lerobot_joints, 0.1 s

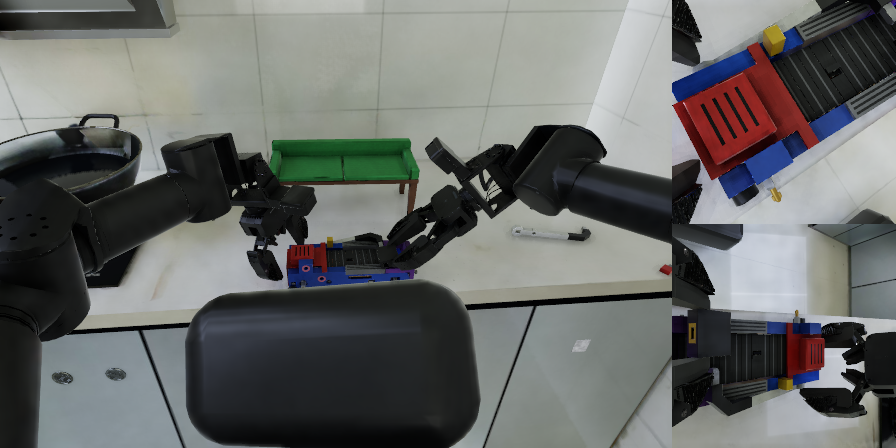R joints -114 -49 117 -79 -68 11 63, 549 -140 79, 2 74 -67, 100 -3 0, 43. L joints -100 22 -98 -60 20 3 -72, 610 53 16, 8 -33 -94, -84 49 -25, 79. Camera -67 20 562, 83 -7 -55, -8 -100 0
{"right_j1.pos": -114.4, "right_j2.pos": -48.6, "right_j3.pos": 117.0, "right_j4.pos": -78.6, "right_j5.pos": -67.6, "right_j6.pos": 10.6, "right_j7.pos": 62.6, "right_grip.pos": 52, "left_j1.pos": -99.8, "left_j2.pos": 22.3, "left_j3.pos": -98.4, "left_j4.pos": -60.2, "left_j5.pos": 20.4, "left_j6.pos": 3.1, "left_j7.pos": -72.0, "left_grip.pos": 96}

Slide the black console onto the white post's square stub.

{"right_j1.pos": -113.5, "right_j2.pos": -47.7, "right_j3.pos": 117.0, "right_j4.pos": -77.1, "right_j5.pos": -67.5, "right_j6.pos": 9.8, "right_j7.pos": 62.7, "right_grip.pos": 0, "left_j1.pos": -99.8, "left_j2.pos": 22.3, "left_j3.pos": -98.4, "left_j4.pos": -60.2, "left_j5.pos": 20.4, "left_j6.pos": 3.1, "left_j7.pos": -72.0, "left_grip.pos": 97}
